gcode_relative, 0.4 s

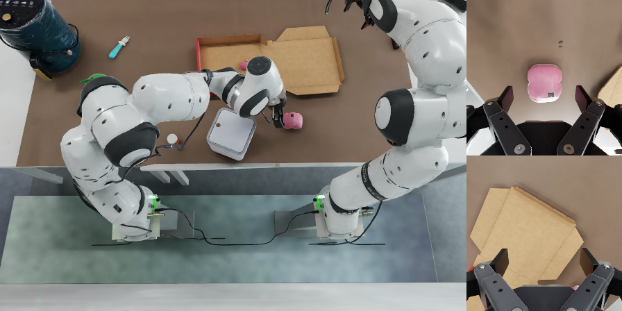R 578 -413 268, -1 1 -100, -83 -56 0, 88. L 306 -178 77, -3 -34 -94, 100 -9 0, 86. Camera -156 16 1131, 27 0 -96, -1 -100 0

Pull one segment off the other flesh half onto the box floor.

T1 G91 G1 X0.3 Y0.1 Z0.0
T2 G91 G1 X-1.2 Y-11.9 Z-33.6 A-0.1 B-0.2 C-0.4 S86.2
